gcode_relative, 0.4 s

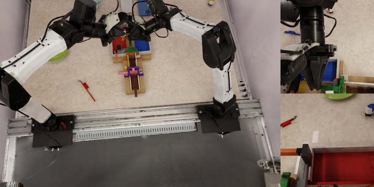R 369 -2 123, -11 86 -49, 99 3 -16, 13. L 316 29 241, 23 -79 -57, -97 -19 -12, 8. Camera -143 -11 912, 28 -2 -96, -8 -100 0

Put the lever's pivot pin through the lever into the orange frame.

T1 G91 G1 X0.0 Y0.0 Z0.0 A0.0 B0.0 C0.0 S0.1
T2 G91 G1 X10.2 Y-15.0 Z-14.0 A-4.8 B5.6 C-4.3 S0.0
